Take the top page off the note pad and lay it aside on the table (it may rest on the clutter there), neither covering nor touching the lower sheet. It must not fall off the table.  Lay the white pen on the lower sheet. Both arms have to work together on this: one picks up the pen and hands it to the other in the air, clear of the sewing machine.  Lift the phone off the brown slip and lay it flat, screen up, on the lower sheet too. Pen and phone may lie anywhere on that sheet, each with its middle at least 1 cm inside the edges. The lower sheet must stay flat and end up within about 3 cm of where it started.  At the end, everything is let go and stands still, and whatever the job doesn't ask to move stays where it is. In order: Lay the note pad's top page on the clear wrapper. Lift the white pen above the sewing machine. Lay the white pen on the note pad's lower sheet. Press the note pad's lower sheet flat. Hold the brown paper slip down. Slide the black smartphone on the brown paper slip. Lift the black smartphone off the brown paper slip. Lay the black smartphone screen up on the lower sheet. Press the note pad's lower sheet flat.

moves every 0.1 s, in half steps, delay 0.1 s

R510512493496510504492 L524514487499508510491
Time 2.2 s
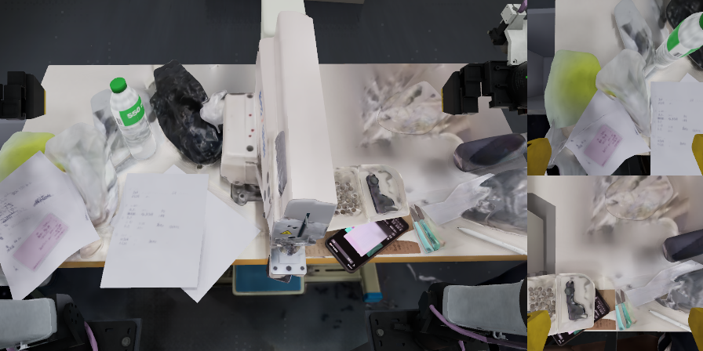C558 R588605348497588547600502504095 L408603343496587548600502504094

R518524487493522510492 L546528475500514520491
R524532484492528512495 L557532466499518524495
R525534480492532514491 L554524460504516528490
R524528478493534516492 L544522465508512532491
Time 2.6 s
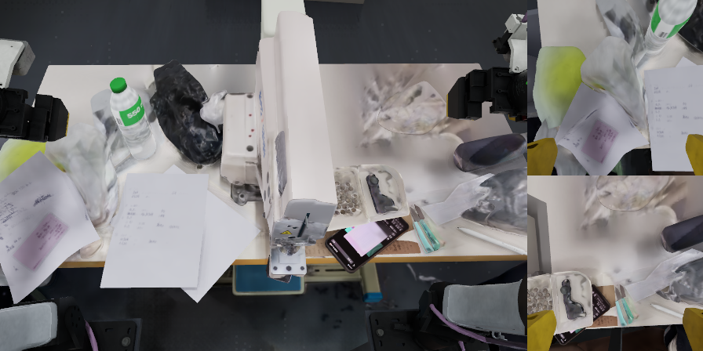C558 R590609347498590543600505495085 L417609339495588547599509493084

R522522480496534516500 L539526471506510531495
R519524480495534517492 L536532468506510531491
R521530478493536519492 L533534468509510534491
R516526480495532517495 L525530471509508528494
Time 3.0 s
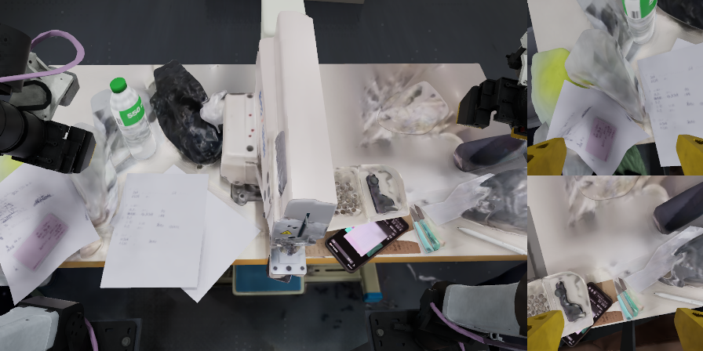C558 R595615344499592538597510478074 L427615333489587549595524479071

R518528478493534516491 L523530470511508529494
R521528478495536517491 L520532470515508531495
R516524480495532514495 L521530473512508528500
R519528480493536516492 L518534470513508527495
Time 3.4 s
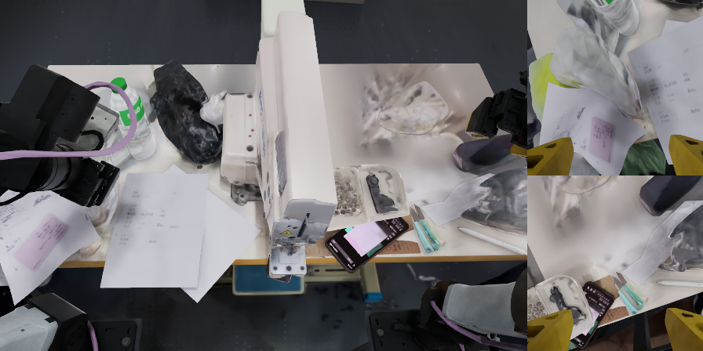C558 R599620341499594534591515461063 L435622327484583553586538467064

R518530478493538519492 L516534468516508529495
R516526480493534516495 L512530470513508527500
R518530478492534517491 L512532470515510528494
R519532480492536517492 L509534467516510529494
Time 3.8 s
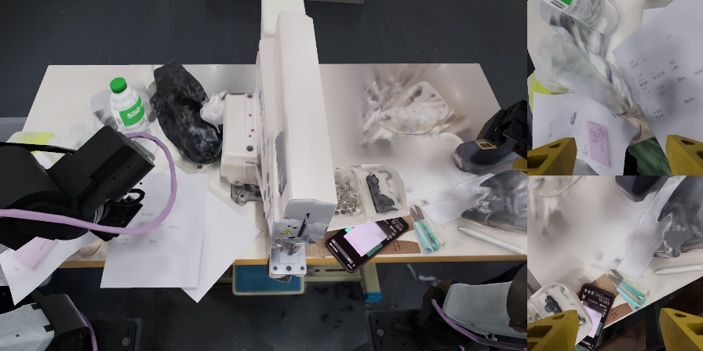C558 R603625338498595530581519445053 L442629321481579558576550458058

R518532481492532517500 L506534470515508528500
R518534481491534519491 L506536467515510528495
R517538483489536520491 L506538467516510529495
R514534483491532519495 L505530472516510526500
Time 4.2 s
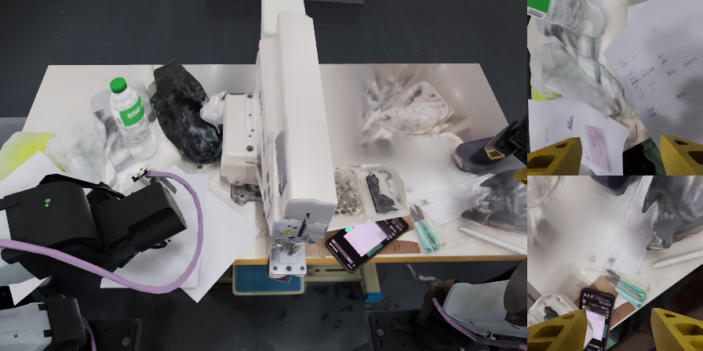C558 R607630335496596527568522430039 L448637314479573565563561451050

R515536481488534519495 L505534469516512529495
R516536480489536520495 L506534467520514528495
R514532483489532517500 L502528472518514525500
R514536480488534519500 L502530469519516526500
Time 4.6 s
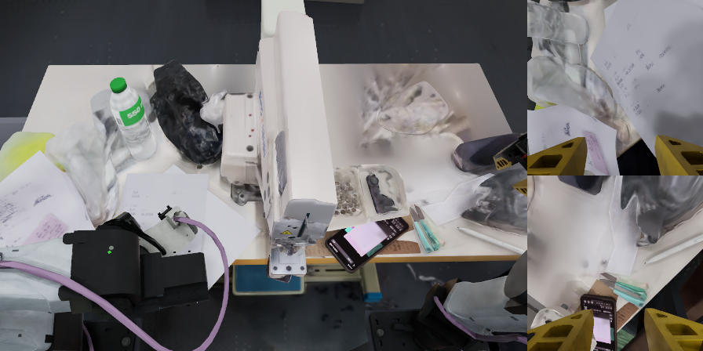C558 R611635332494597523553523419035 L453646307479568570547570446045

R514538480488536522500 L506528467520518525500
R511534480491532519500 L505524472519518526500
R512536478489534520500 L501526467520518525500
R511534480489536520500 L503526462522520521500
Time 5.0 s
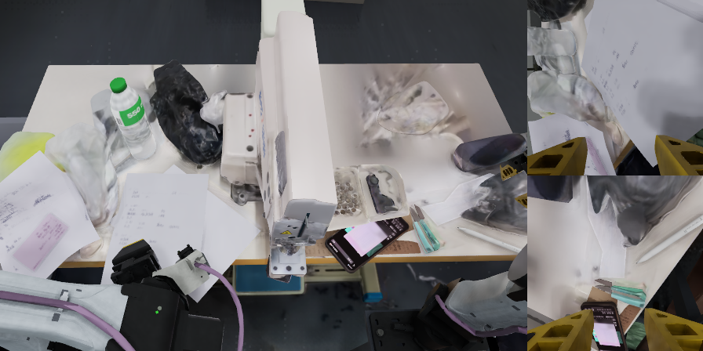C558 R614640330491597521540523411035 L456652302479562575534577446045

R509530481488532519500 L502522466520520519500
R511534480486534520500 L502526463520522519500
R509536479488536522500 L503528459520522519500
R507532479489534520500 L502526460517520519500
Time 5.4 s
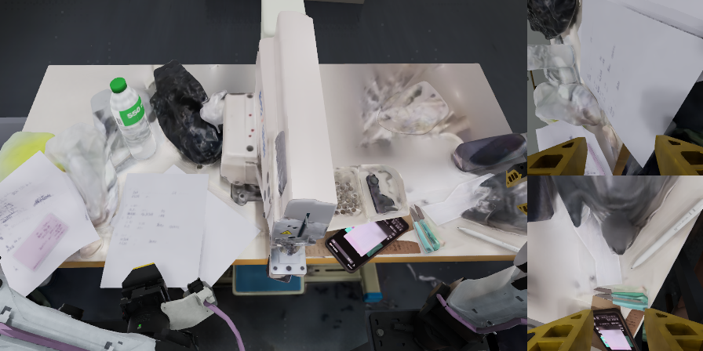C558 R618644329488597519524521405035 L459658294485555582519583448045

R509536476486538523495 L495512479513510512500
R511536477486540523495 L489494497509500505500
R516544474484546526500 L486486506507496504500
R516546471482550527500 L485484507507496507500
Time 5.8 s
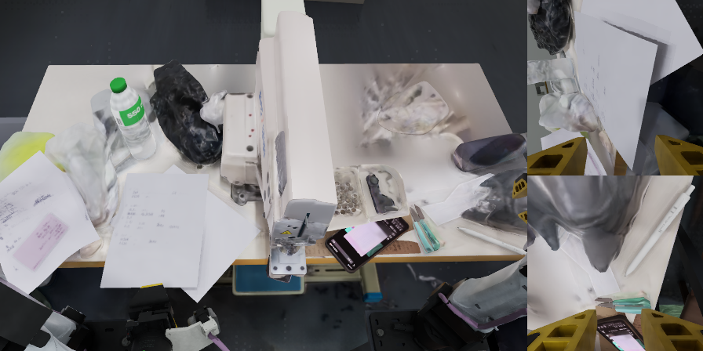C558 R622650325482597516501517401030 L461663289490551586512586450045

R504532479488536522500 L485484507506496508500
R502528480488534522500 L485484507507498510500
R501524482489532520500 L485484507507498510500
R502526480488532522500 L486486506507500510500
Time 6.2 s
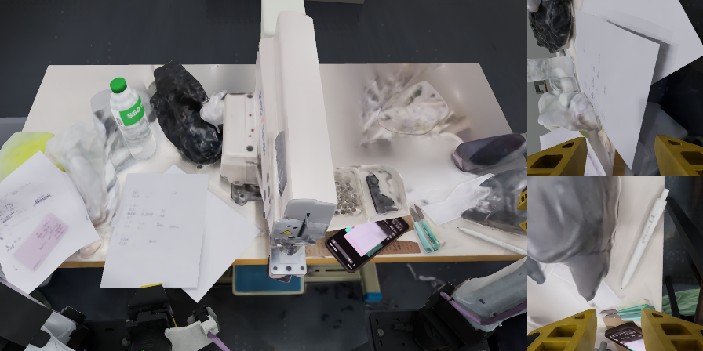C558 R625655323478596515483512402030 L460662290489550586512586451045

R498520484489524517500 L489488506506500508500
R494514486492520514500 L493492504503500506500
R493512487492518514500 L497496503
R495514485490520516500
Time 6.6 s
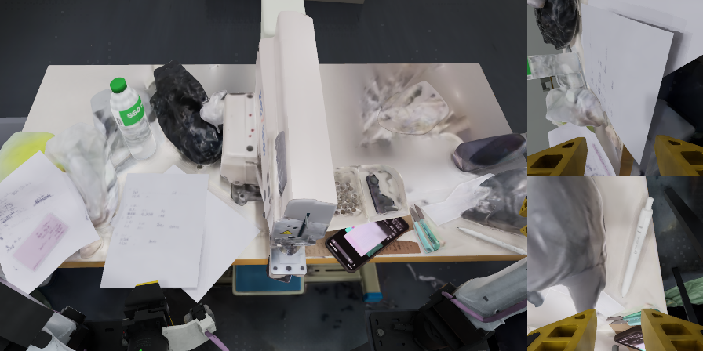C558 R627658322476596515473508404030 L459661290487548587510588453045

R494518483489520517500
R495516485490520516500
R495514485492520514500
R493508487493514513500
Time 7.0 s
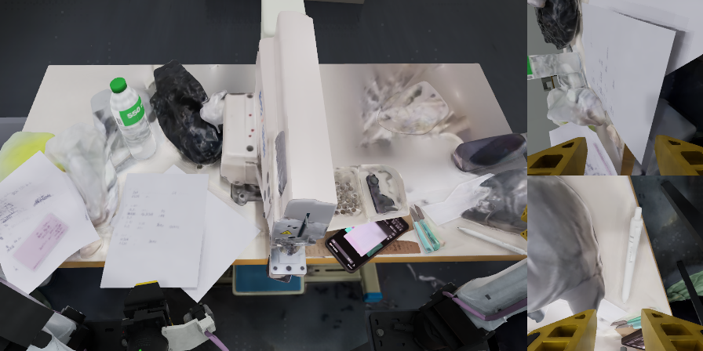C558 R629660321474595515464505407030 L458661290487548587509588453045

R488506489495510511500
R486504492495506511500
R484502493495504511500
R484502490495504511500
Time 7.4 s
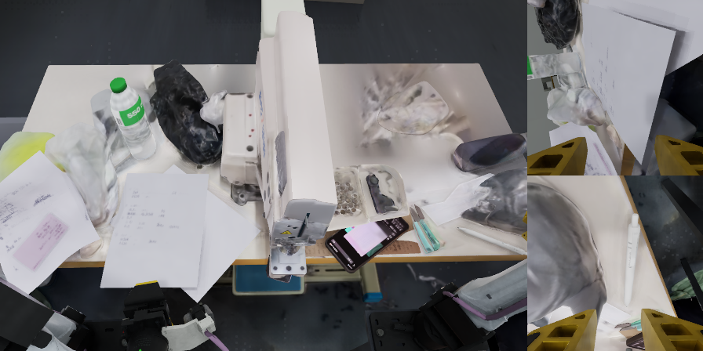C558 R629661320473595515461504408030 L458661290487548587509588453045

R484502490495504511500
R484500490496502510500
R486498492497502509500
R489498495497502506500
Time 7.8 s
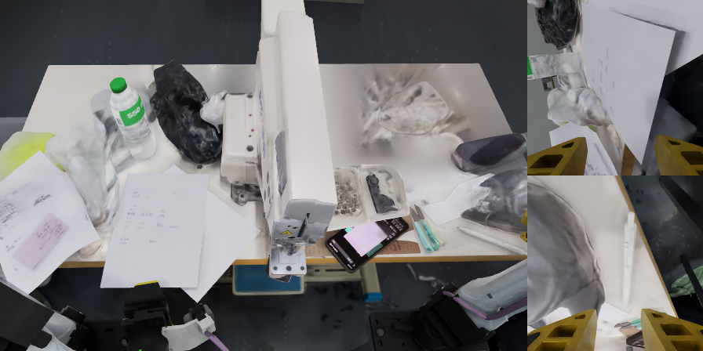C558 R629661320471595515460502408030 L458661290487548587509588453045

R493498496
R496500499
R499500499
hold
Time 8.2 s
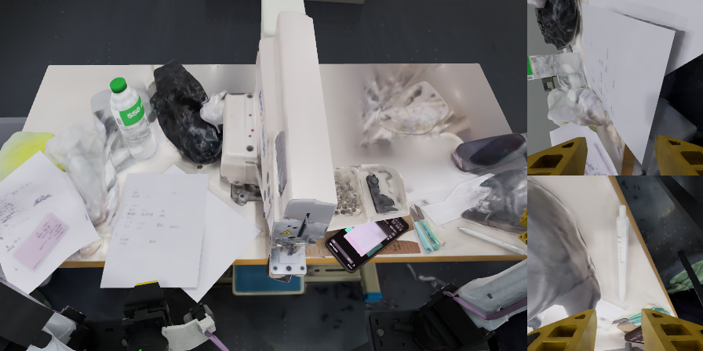C558 R628661319469594514459500409030 L458661290487548587509588453045

hold
R486526503500500500495 L497520506510494498500
R472552509500500500495 L493540510521490498500
R468562511 L492548512524488498500
R479558519503502494500 L491554519527486492500
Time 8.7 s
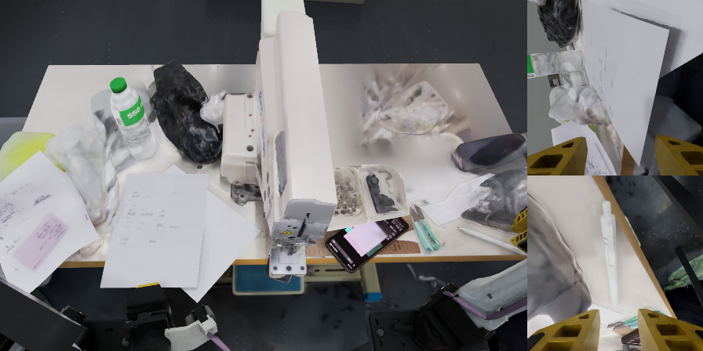C558 R623665318466593512459497409026 L458664291484542589507591458045

R495552526507502490500 L491554524527484487500
R502548524508502488500 L490546534521488487500
R503544523507500490500 L491536541514492486500
R509528520505500491500 L493524545507496484500
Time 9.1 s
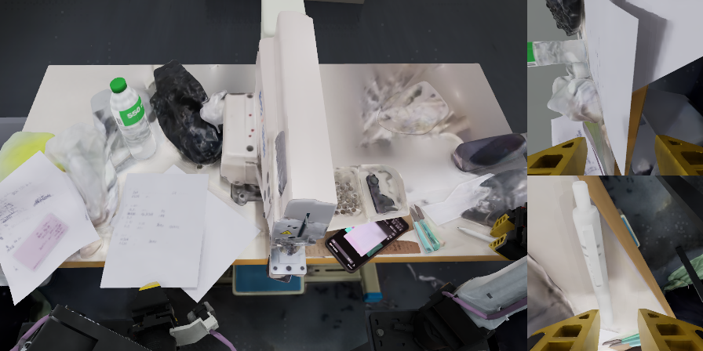C558 R619673319466593512458497409026 L456672295478531592509595470045

R512516517505500491500 L493520548504500490500
R509510511504500493495 L495510534504502496495
R507506510503500494495 L503500517506506500495
R506504508503498494492 L509492505506506503492
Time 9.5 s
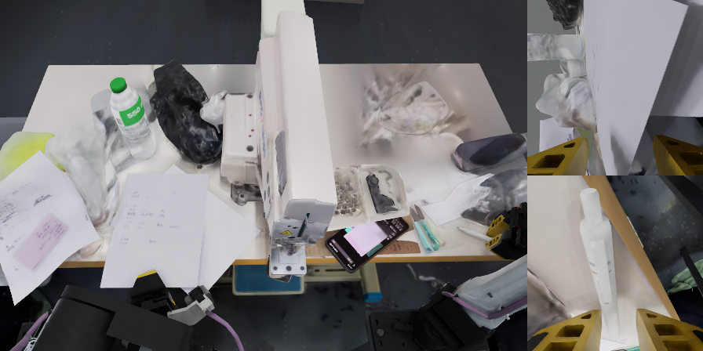C558 R620676320467594514457498410021 L454675301477530592514595472041

R506504508503498494492 L503488503507504504492
R504478507501498496492 L500478503510502510492
R503452503501498499494 L497468503514502514492
R497426500501496496495 L494460503517504517492
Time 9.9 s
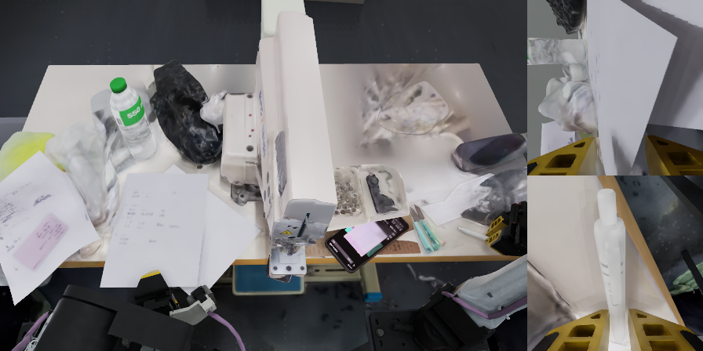C558 R620676321468594514458499409011 L455674301478529593514596474031

R496404499501492493495 L494456503519504518492
R483392495498480487495 L502442504515504517492
R469392489494472486495 L511432505509504514492
R459394483490464485506 L517422505505506513492
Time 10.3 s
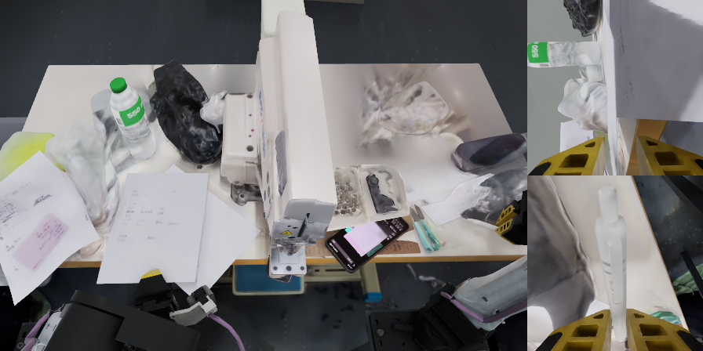C558 R619664323472595514461503408009 L455669301478522595507598479019

R454394476488460483500 L520416505500506511492
R470424477490470488500 L510436507500504514494
R482452478493482493500 L502458507502502516495
R494478478493492496500 L494476506505500515495
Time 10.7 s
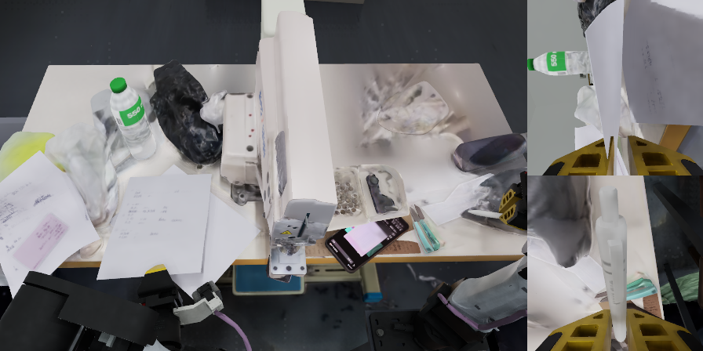C558 R613651322477597507478502402010 L459660302481523596506597478006

R498486484494494497500 L494484503503500511495
R503486489498496496500 L496486504503500508500
R503486491498496496500 L497490503502500507500
R504486496 L499494501
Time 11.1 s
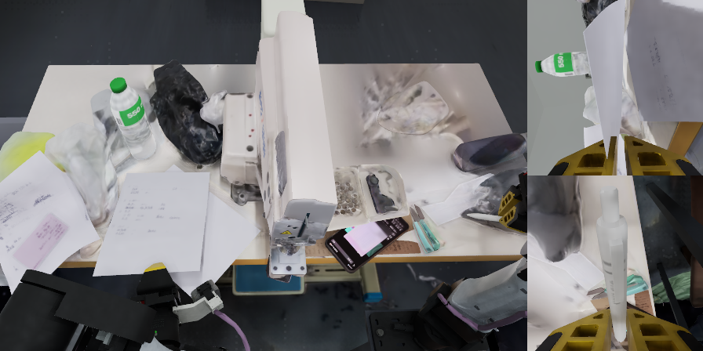C558 R613650321476597505479500402010 L459658302480521596502598479004

R504488498 L500496500500500500506
R504490498
R501496499
hold
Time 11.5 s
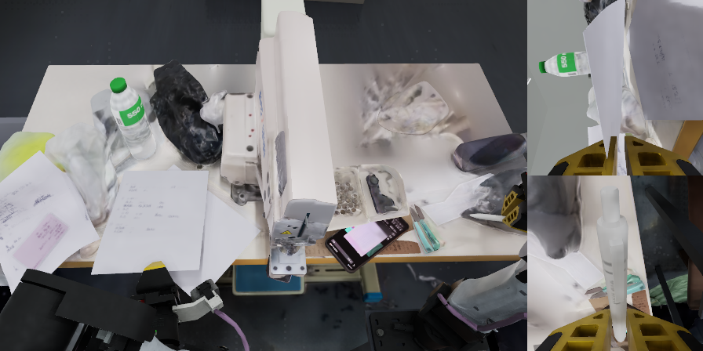C558 R613649320478597504481500402010 L458658302480520596500598480005

hold
hold
hold
hold
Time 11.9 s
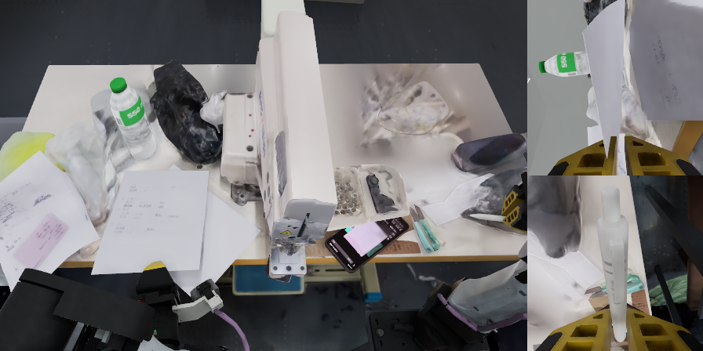C558 R613649320478597504481500402010 L458658302480520596501598480005

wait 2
L503476508489502503500
L503448517476504508500
L499426527470508508500
L495416528469512515500
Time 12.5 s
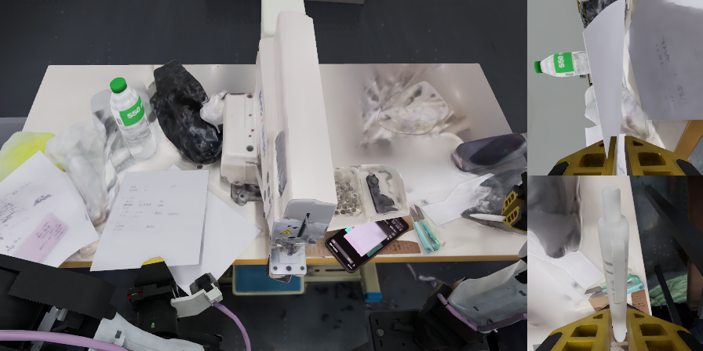C558 R613649320478597504481500402010 L459653304480528594506596472005

L493440521479514522500
L491442521479514522500
L488440522479514516500
L486438520480512509500
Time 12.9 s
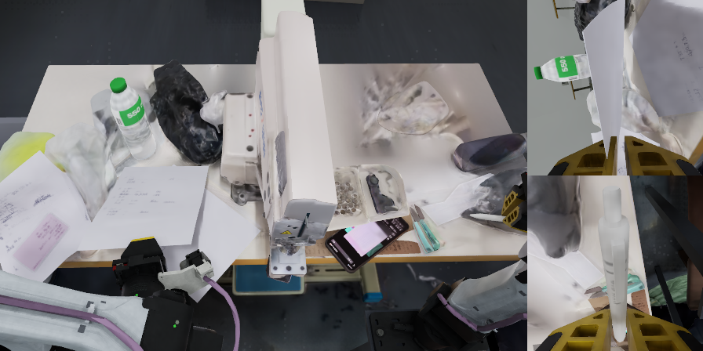C558 R613649320478597504481500402010 L456641308483542589504591458005

L483432517479510499500
L481436515477510498500
L481438515476508491500
L485432510476508482500
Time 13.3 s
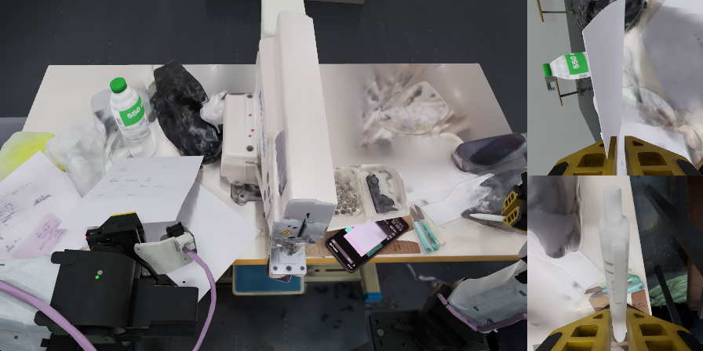C558 R613649320478597504481500402010 L452629311487550586510587451005

L490430507475510477500
L503446503480510481500
L510444504484512474500
L519438507486512468500
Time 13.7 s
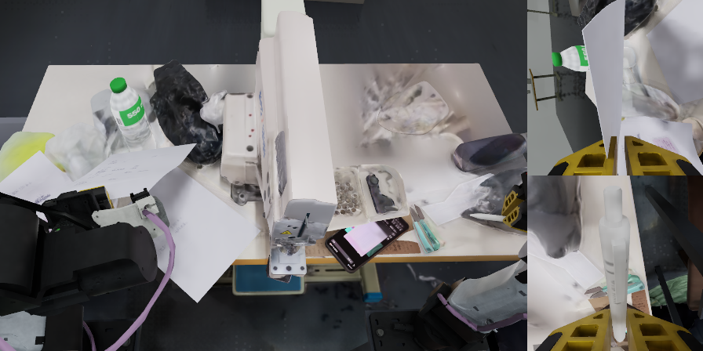C558 R613649320478597504481500402010 L446616313495559581522579443005

L524446506488510469500
L534434513496514463500
L541430517500516462500
L542422523505516460500
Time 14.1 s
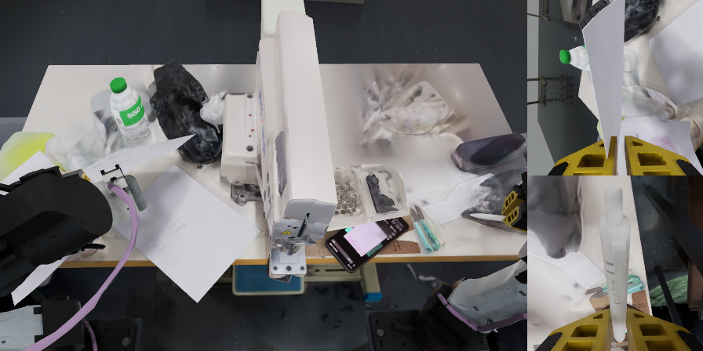C558 R613649320478597504481500402010 L444608314501563578530574440005

L548410534515518461500
L553406545522520466500
L556402554528520468500
L556414545525520471500
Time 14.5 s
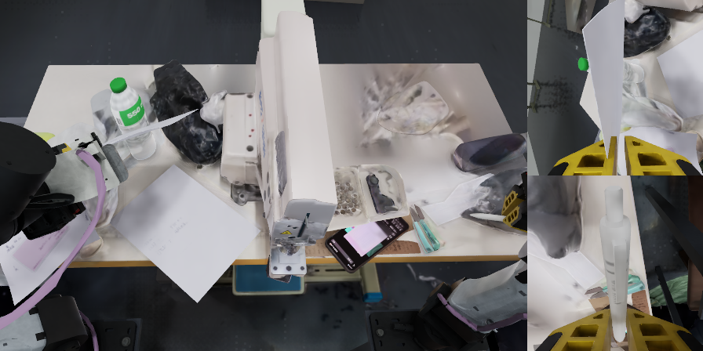C558 R613649320478597504481500402010 L443599318509560580538572442005

L552416558529520478500
L547418572534518485500
L542412590541514489500
L547418575538516489500
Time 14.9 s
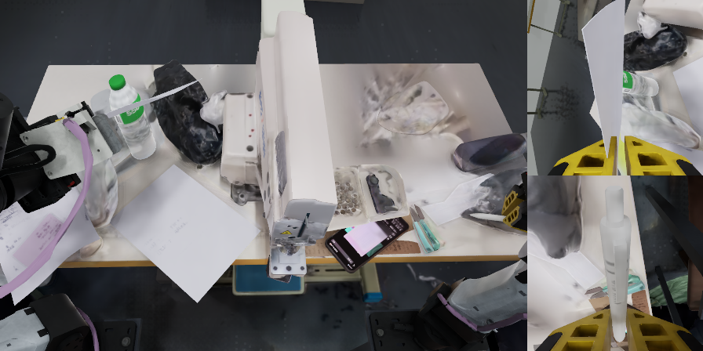C558 R613649320478597504481500402010 L444592324513553584540574447005

L539428581537516496500
L525442590535514501500
L511448604536510506500
L519458584531512505500
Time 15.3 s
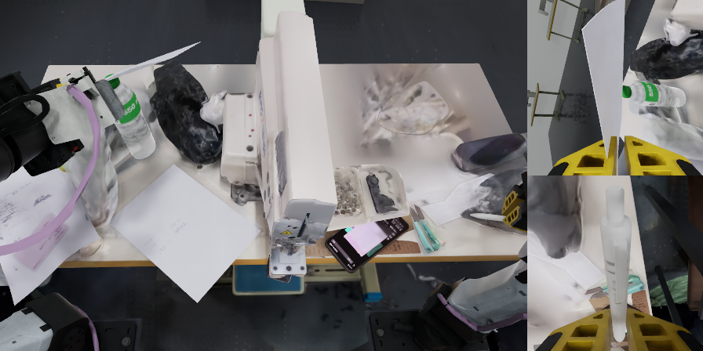C558 R613649320478597504481500402010 L442587336509544589537581456005

L519466582530514506500
L508474585528514508500
L491484596526510511500
L500476578524512506500
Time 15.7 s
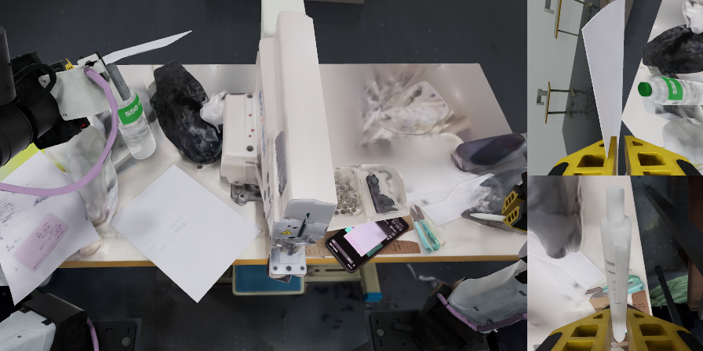C558 R613649320478597504481500402010 L438591347504544590530585457005

L502480574524516506500
L495484575524516506500
L479496585521512509500
L495492572521514507500
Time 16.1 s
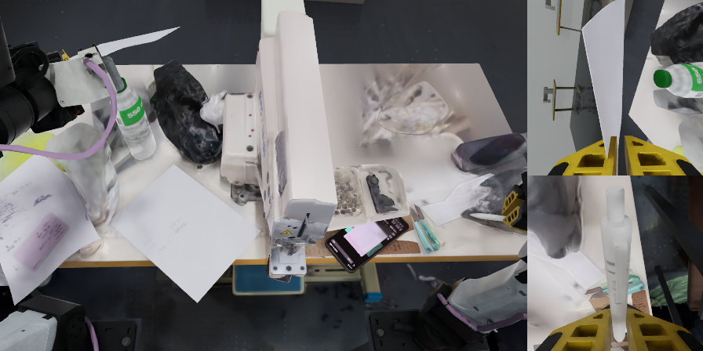C558 R613649320478597504481500402010 L433594354502544590526587457005

L496492571521516507500
L488490571523518505500
L472496581521516507500
L486494570520516505500
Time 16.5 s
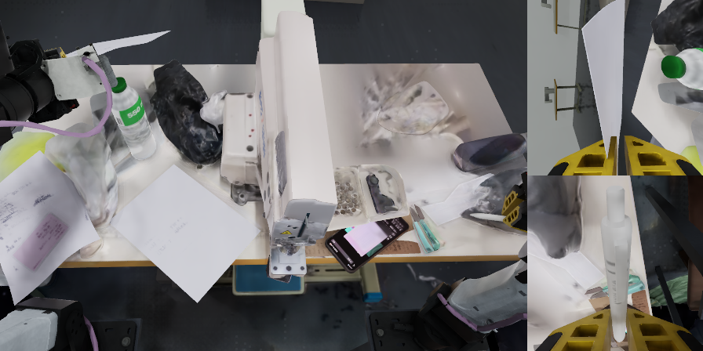C558 R613649320478597504481500402010 L426600363500545589522587456005

L489494570523520505500
L483492573524522504500
L467498581526522505500
L482492568523520505500
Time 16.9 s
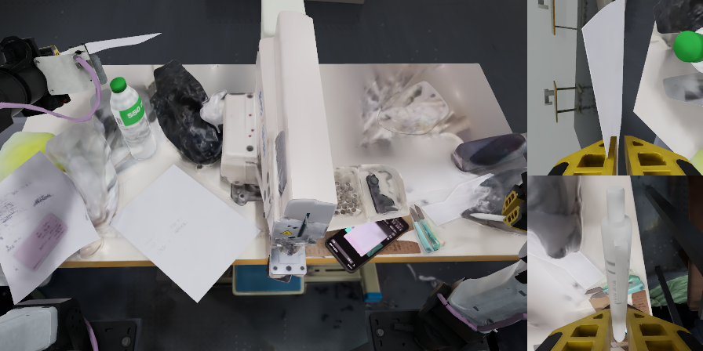C558 R613649320478597504481500402010 L420605369502546589519587455005

L486494567526524505500
L482488571528528505500
L465498580528528505500
L478496567526524505500
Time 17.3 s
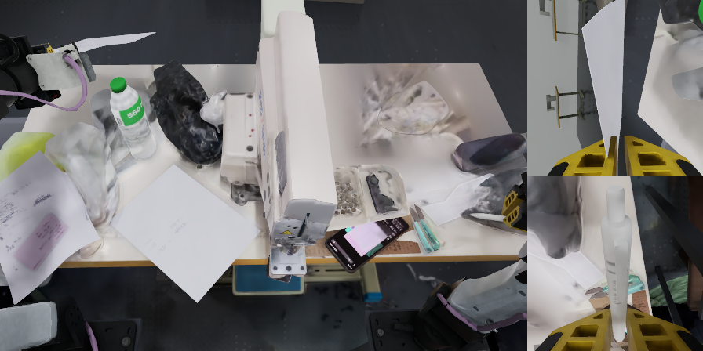C558 R613649320478597504481500402010 L412611378506545589517588455005

L486494564528526505500
L483490564531528505500
L468502572531528505500
L476500560527524506500
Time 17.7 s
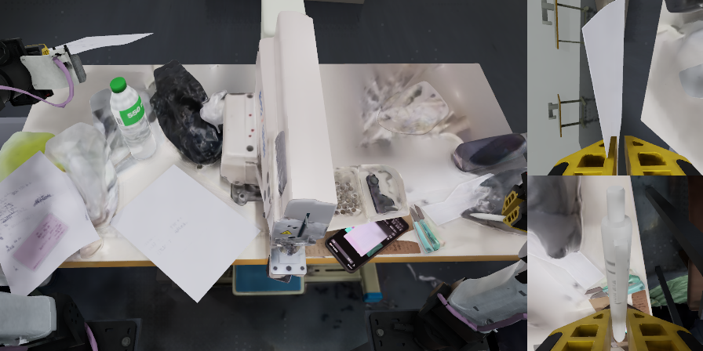C558 R613649320478597504481500402010 L407617384511543589515588455005

L484500557527526506500
L487496557531526508500
L475510564530526506500
L479502554527522506500
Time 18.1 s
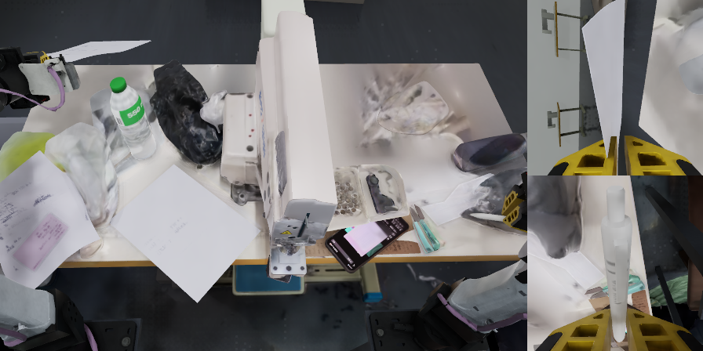C558 R613649320478597504481500402010 L400627391517543589513588455005

L483504550527522506500
L487502548531522508500
L482516554530522506500
L486510544527520506500
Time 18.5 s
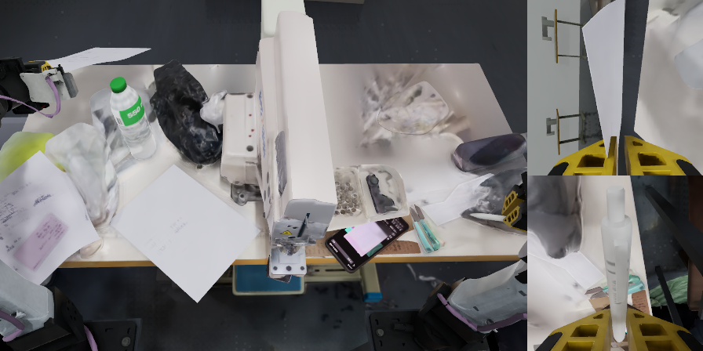C558 R613649320478597504481500402010 L397635394521542588512589455005

L488516541524520506500
L491516538527520506500
L488532541526520505500
L492524534523516505500
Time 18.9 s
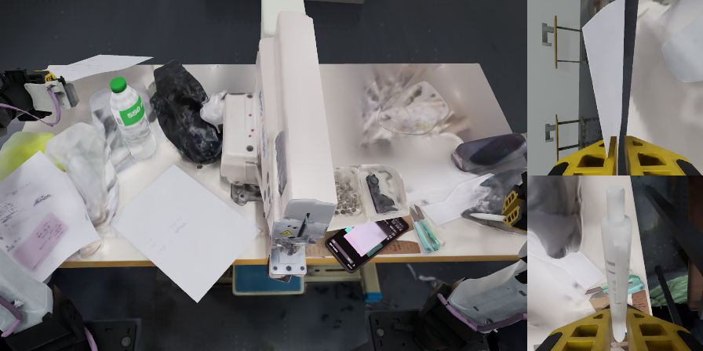C558 R613649320478597504481500402010 L393644398525541588511589455005

L499510530519514507500
L506492528519512509500
L509498528516512510500
L509512528510510510500
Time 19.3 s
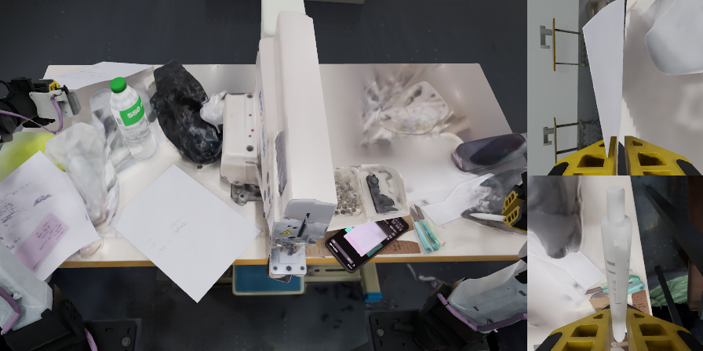C558 R613649320478597504481500402010 L392650399526541587510589455005

L509520528507508510500
L509526525504506507500
R478480506507496498500 L510522521504506507514
R455462512514492497500 L509520517504506504510
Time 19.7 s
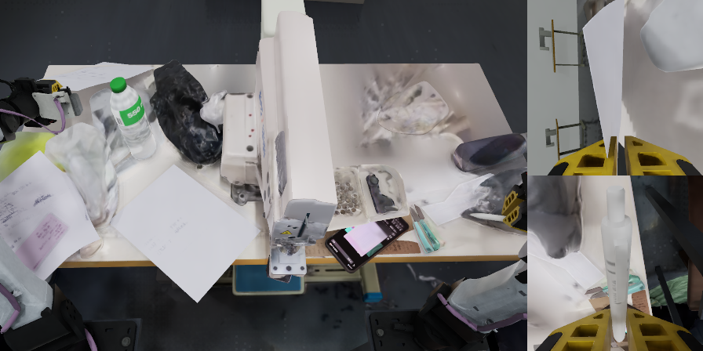C558 R613649320478597505481500402010 L392653401526543587507589454009

R435444519520490494500 L509512514506506503505
R442452511515492495500 L507502515510506504500
R438452507514494500500 L509494517511506505513
R437454509514496500500 L509494517511506505514
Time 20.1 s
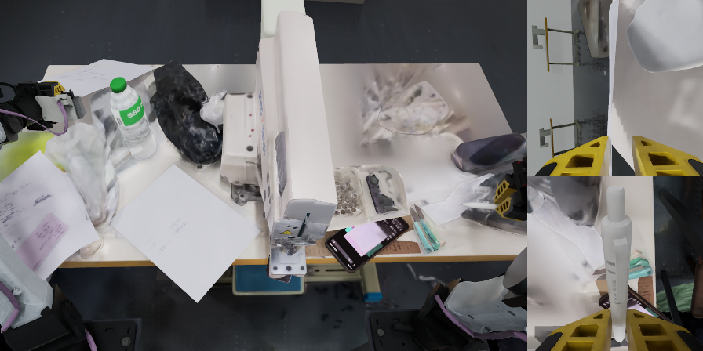C558 R606641323482598513487510401010 L392656401525545586508587452020

R428444514518494498500 L509492517513506504508
R442452511516496498500 L505488515511506503500
R446446510517496500500 L496474496511504503500
R445442514520496500500 L492464476507504501500
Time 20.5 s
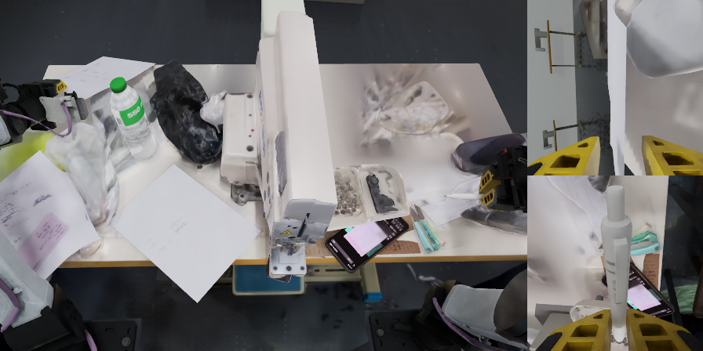C558 R596635325483597519492517402010 L392657402526543586506589454028

R434430517524492498500 L491456461506504500500
R447442513520494500500 L492460462
R438428513526494502500 L493438446503500500500
R424418516531490502500 L498426435500498500500
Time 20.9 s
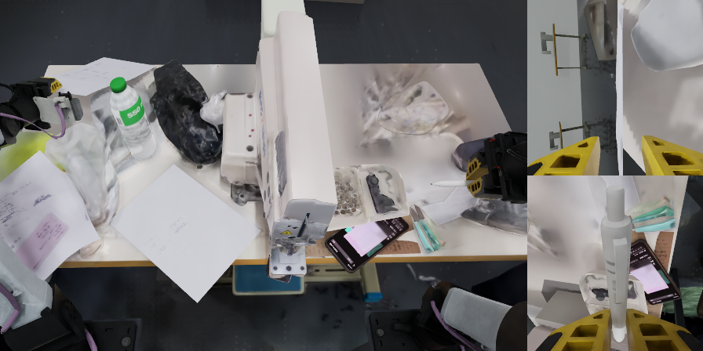C558 R588628327483595526498526404010 L391653400527541587504590456028

R404398519540484502500 L521410420
R399384519544482503500 L538396417499496499500
R403384518544486506500 L564406415497496497500
R406388521543486507500 L580426413491494495500
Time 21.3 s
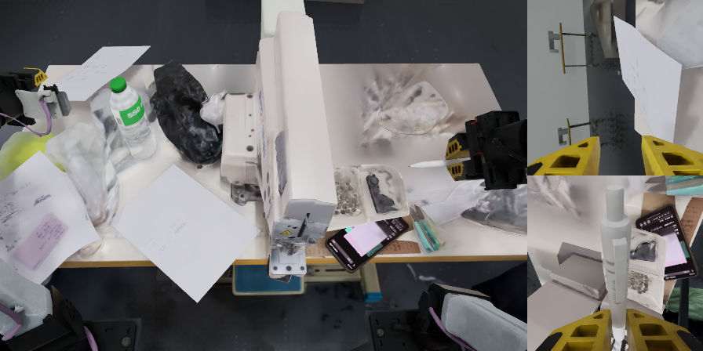C558 R573614329478589539510542410010 L393637390525538589502592460028

R418402522540490508500 L582452423488494492500
R433408524538496506500 L570468432487492490500
R441412527538498506500 L558478436487490490500
R465432525531504505500 L534496452487488493500
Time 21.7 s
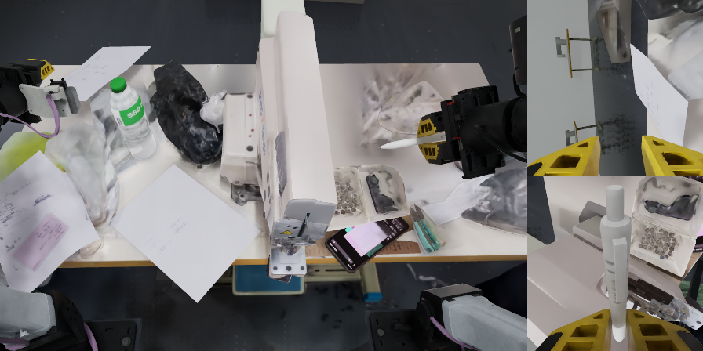C558 R558602329469582548519555419010 L407624381526537589501592461028

R464432526531502505500 L537492452490490493500
R455432527534500505500 L541488451490490493500
R437418526540494505500 L555480442490490493500
R454430525534498505500 L538482454491490495500
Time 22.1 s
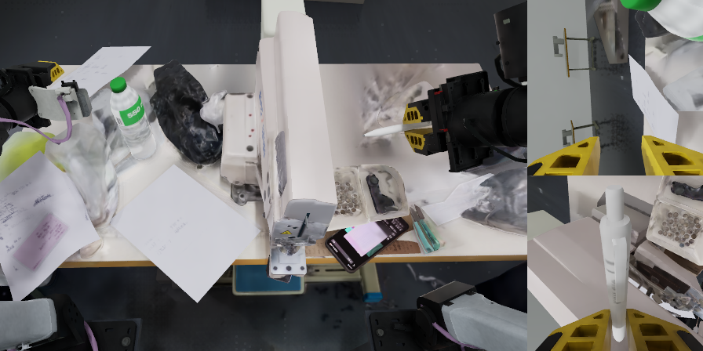C558 R549594329465575556524565428010 L416619374526539589502591460028

R457428528534502508500 L534484452491490495500
R451428525534502508500 L536492451490488493500
R434420523538496509500 L548484444490488493500
R451428522534500510500 L537486452494490494500
